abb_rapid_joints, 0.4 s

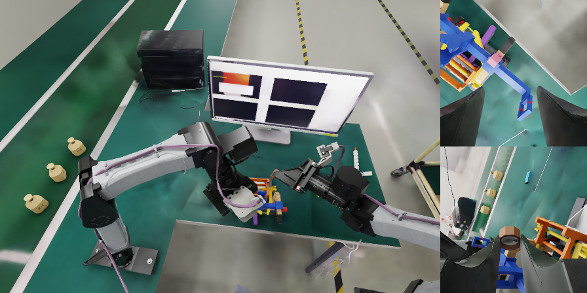R joints 49 91 46 37 -8 58, 274 -28 219, 55 83 -12, 37 -37 -85, 22. L joints -58 99 103 -80 23 75, 158 101 236, -21 -41 -89, -71 68 -15, 59. Camera -141 80 869, 60 11 -79, 18 -98 0
T_ROB_R: MoveAbsJ [48.8,90.7,46.2,37.4,-7.6,58.1], vmax, fine, tool0;
T_ROB_R: g_MoveTo 21.9;
T_ROB_L: MoveAbsJ [-57.5,98.6,103.4,-79.6,23.5,75.0], vmax, fine, tool0;
T_ROB_L: g_MoveTo 59.4;

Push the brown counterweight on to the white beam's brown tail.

T_ROB_R: MoveAbsJ [52.0,87.4,43.5,44.3,-8.9,65.3], vmax, fine, tool0;
T_ROB_R: g_MoveTo 0.0;
T_ROB_L: MoveAbsJ [-46.3,98.7,106.9,-76.3,40.2,80.3], vmax, fine, tool0;
T_ROB_L: g_MoveTo 59.1;
